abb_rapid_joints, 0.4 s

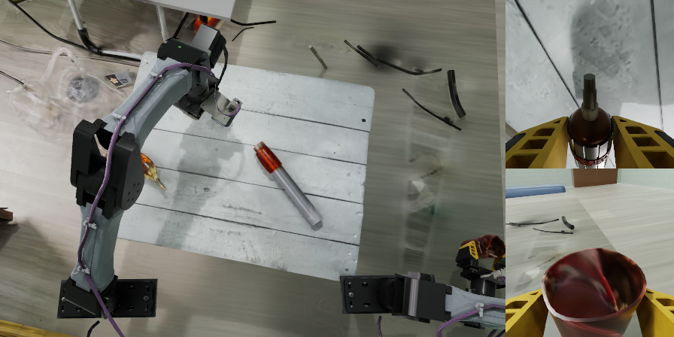R joints -101 168 52 71 -76 -43, 99 -639 -145, 92 -35 -17, -36 -93 -3, 69. L joints -25 137 118 -65 -5 96, 446 113 44, 12 3 -99, -85 52 -9, 33. Camera 49 -2 883, 27 -1 -96, -1 -100 1
T_ROB_R: MoveAbsJ [-101.0,167.7,51.6,70.6,-76.4,-42.5], vmax, fine, tool0;
T_ROB_R: g_MoveTo 69.0;
T_ROB_L: MoveAbsJ [-25.5,137.1,117.9,-65.3,-4.8,96.2], vmax, fine, tool0;
T_ROB_L: g_MoveTo 32.8;

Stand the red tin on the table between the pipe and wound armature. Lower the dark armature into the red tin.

T_ROB_R: MoveAbsJ [-82.2,148.6,36.7,74.6,-73.6,-35.4], vmax, fine, tool0;
T_ROB_R: g_MoveTo 52.1;
T_ROB_L: MoveAbsJ [-19.4,114.4,101.7,-63.6,15.4,78.4], vmax, fine, tool0;
T_ROB_L: g_MoveTo 17.1;
